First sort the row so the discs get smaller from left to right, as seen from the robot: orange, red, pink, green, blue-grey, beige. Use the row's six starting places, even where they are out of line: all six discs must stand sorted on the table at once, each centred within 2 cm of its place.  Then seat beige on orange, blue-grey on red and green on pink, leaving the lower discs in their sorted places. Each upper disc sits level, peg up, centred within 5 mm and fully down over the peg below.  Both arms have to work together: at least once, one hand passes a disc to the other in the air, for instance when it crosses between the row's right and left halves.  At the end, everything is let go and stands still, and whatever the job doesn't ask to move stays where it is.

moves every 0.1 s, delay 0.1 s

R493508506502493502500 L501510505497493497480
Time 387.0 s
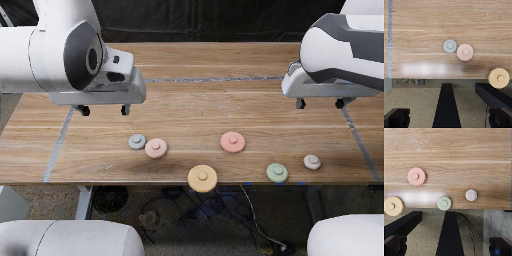C552 R575619357499600500600501501079e577534242 L452622355501600499600499501078e451533242

R486515511505486505500 L501520510494486494480
R479523516506480507500 L502530515491479491494
R475531517506477509500 L501538520489476490508
R475534518505476509500 L501542523488475489500
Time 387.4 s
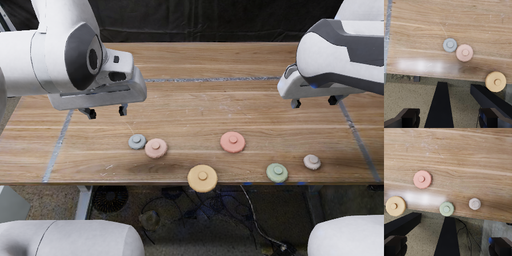C552 R571622361495600507598503518079e579533245 L453627356507600496599493516058e451531248

R475535519505476509500 L501542525487475489500
R475535520504476509500 L501542526487474489500
R476534520505476509500 L501540526487474489500
R476534520505476509500 L500540525487474489500
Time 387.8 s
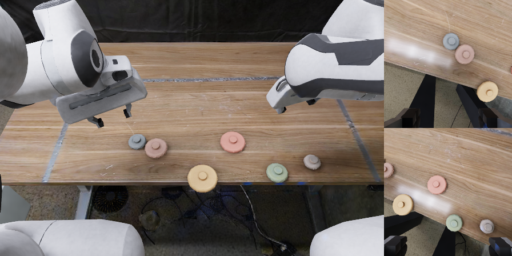C552 R565629366486598511591508540079e583531252 L454636361518598489592487537058e451528262

R476534520505476508500 L500539525488474489500
R477534519505477508500 L500540524488474489500
R477534520505477507500 L500540524488474490500
R477533522506477507500 L500540524488475490500
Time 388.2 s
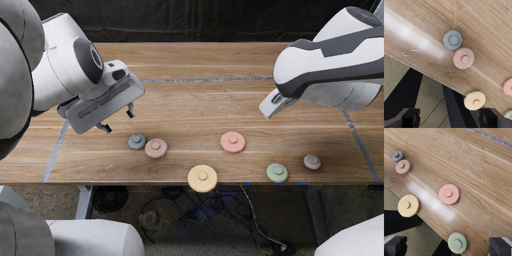C552 R556638371472595513575513565079e585528266 L455647367534593485576482562058e450527280

R477532524506476507500 L500540524488475490500
R477532525506476506500 L500540524488475490500
R478533526506476505500 L500541524487474490500
R479533527507477505500 L499541524487474490500
